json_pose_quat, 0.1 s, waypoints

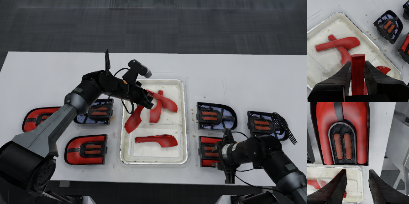R 146 -199 125, 8 25 -96, -100 6 -7, 35. L 345 29 182, 20 -54 -82, -72 -65 25, 20. Camera 1 -2 856, 43 1 -90, 0 -100 -2
{"right": {"position": [0.146, -0.199, 0.125], "rotation": [0.119, -0.682, 0.718, 0.064], "gripper": 0.035}, "left": {"position": [0.345, 0.029, 0.182], "rotation": [0.224, 0.885, -0.353, 0.205], "gripper": 0.020}}

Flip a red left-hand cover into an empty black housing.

{"right": {"position": [0.157, -0.144, 0.190], "rotation": [0.303, -0.646, 0.688, 0.133], "gripper": 0.036}, "left": {"position": [0.297, 0.006, 0.231], "rotation": [0.271, 0.762, -0.504, 0.305], "gripper": 0.000}}
